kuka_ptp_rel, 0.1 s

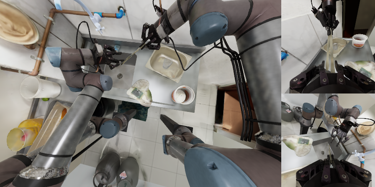R joints 101 -72 76 -90 -44 34, 534 146 364, -18 69 -70, 47 69 55, 9. L joints 93 -98 126 -152 -129 241, 486 281 304, 47 -60 -65, -87 -43 -24, 42. Camera 229 70 773, 9 9 -99, 17 -98 -7

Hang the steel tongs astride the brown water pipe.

R: PTP_REL {A1 -0.15, A2 -0.13, A3 0.06, A4 0.00, A5 0.09, A6 2.73}
R: GRIP(0.3)
L: PTP_REL {A1 0.66, A2 0.41, A3 0.83, A4 -2.05, A5 -0.73, A6 -0.06}
L: GRIP(41.7)
